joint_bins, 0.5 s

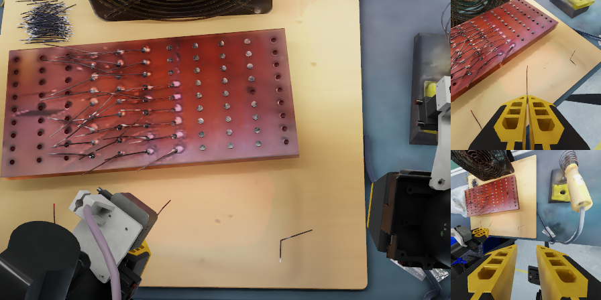R joints 2 66 73 -74 -13 8, 237 -183 232, 38 25 -89, 0 -96 -27, 26. L joints -32 58 20 -7 4 2, 231 77 63, 56 -41 -72, -58 -81 1, 0. Camera 94 -89 864, 29 9 -95, 3 -100 -8

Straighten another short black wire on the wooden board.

128 127 127 129 126 128 71 114 148 139 116 106 61 0
